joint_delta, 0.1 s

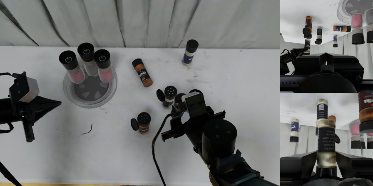R joints 22 95 26 43 0 0, 377 -101 166, 84 33 -44, -37 93 0, 37. L joints 21 102 62 -41 62 78, 358 226 212, 38 -79 -47, 89 45 -3, 0. Camera 149 1 719, 44 2 -90, 3 -100 -1

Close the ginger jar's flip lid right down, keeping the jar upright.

R474452535423404451481 L456576563471515550500
